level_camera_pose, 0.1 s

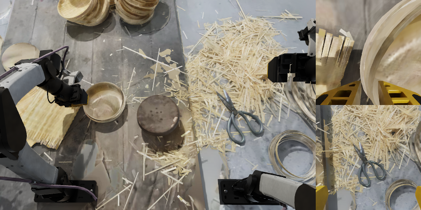R 337 480 301, -1 87 49, 100 1 0, 94. L -303 749 337, 32 95 0, 95 -32 6, 17. Camera 801, -2 92 40, 100 2 0
R584620325499587549600501500094 L424687334532595500595468506017

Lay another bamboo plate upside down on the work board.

L424687334531595500595469506016
